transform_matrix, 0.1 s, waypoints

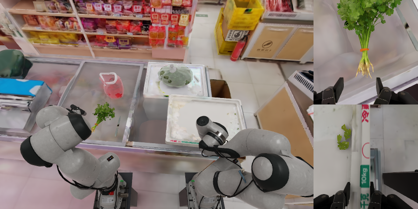R 252 -366 131, -4 -33 -94, -99 10 1, 37. L 385 550 169, 23 -13 -97, -50 -87 0, 61. Camera -151 -2 1255, 55 1 -83, 0 -100 -1
right matrix: -0.092 -0.995 -0.041 0.252 -0.937 0.101 -0.334 -0.366 0.337 0.008 -0.942 0.131; gripper: 0.037
left matrix: 0.835 -0.500 0.228 0.385 -0.484 -0.866 -0.127 0.550 0.261 -0.004 -0.965 0.169; gripper: 0.061

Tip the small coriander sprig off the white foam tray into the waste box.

right matrix: -0.090 -0.993 -0.082 0.256 -0.936 0.112 -0.335 -0.358 0.342 0.047 -0.939 0.132; gripper: 0.000
left matrix: 0.835 -0.500 0.228 0.384 -0.484 -0.866 -0.128 0.550 0.261 -0.003 -0.965 0.170; gripper: 0.062
